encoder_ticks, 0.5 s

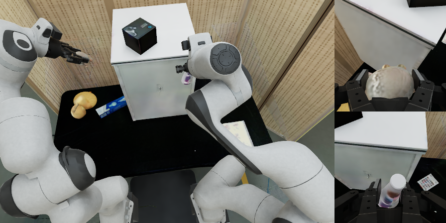R joints 37 -56 -10 -131 -24 114 -22, 371 -166 632, 66 8 -75, 13 -99 0, 26. L joints 12 -17 6 -104 -39 99 29, 521 269 606, 38 -56 -74, -82 -58 1, 63. Camera -158 -39 1191, 52 -4 -85, -11 -99 -2
2468,1411,1939,559,1772,3349,1801,26,2186,1855,2120,870,1600,3169,2383,63

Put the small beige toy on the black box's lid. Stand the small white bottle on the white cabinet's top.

2561,1552,1820,804,1826,3276,1619,0,2165,1857,2028,1020,1665,3152,2151,23
